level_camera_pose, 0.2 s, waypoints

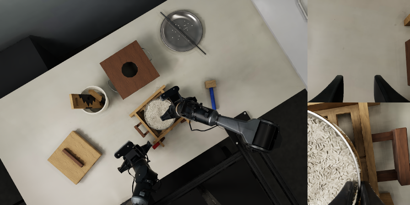R 93 1229 98, -16 98 11, 86 9 51, 8. L -92 1223 -74, -33 87 37, 75 0 66, 30. Camera 1331, 0 100 10, 100 0 0
R523807274484598511586509551008 L477806231467587537575500566030

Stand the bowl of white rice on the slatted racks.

R521808275480597512585511551000 L477806232468587536575500566030
